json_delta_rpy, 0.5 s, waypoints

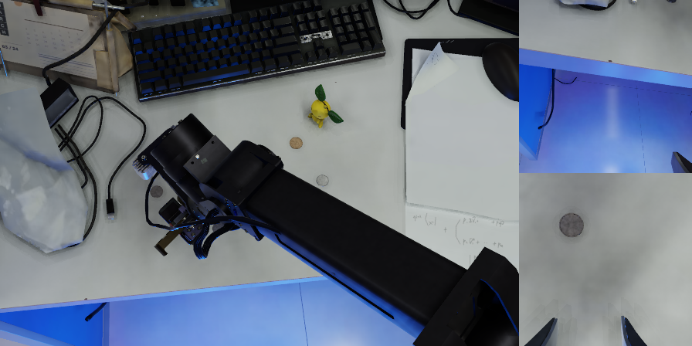R 416 38 45, 32 25 -91, 63 -78 0, 37. L 216 232 32, 80 -16 -58, -5 -98 21, 88. Camera 148 -1 736, 40 -7 -91, -16 -99 1

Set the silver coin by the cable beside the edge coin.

{"right": {"position": {"x": 38.9, "y": 49.7, "z": -29.1}, "rotation": {"roll": 5.4, "pitch": -6.5, "yaw": 1.4}, "grip": 0.46}}
